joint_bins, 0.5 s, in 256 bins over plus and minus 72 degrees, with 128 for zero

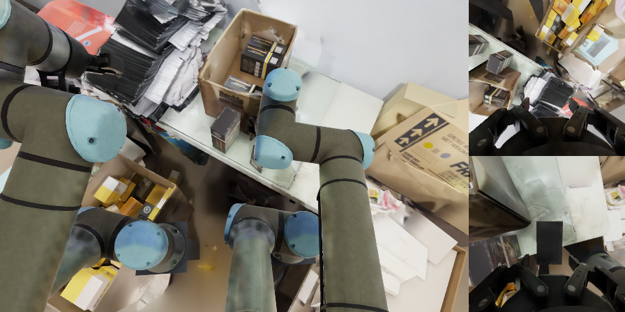R joints 77 -124 136 -103 -90 217, 270 -134 163, 0 -1 -100, -76 -65 0, 88. L joints 72 -127 113 -103 -82 -14, 371 271 410, 48 0 -88, 2 100 1, 87. Camera -45 -8 871, 38 -4 -92, -6 -100 2

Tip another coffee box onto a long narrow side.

128 130 131 124 128 127 171 128 128 128 128 128 128 254
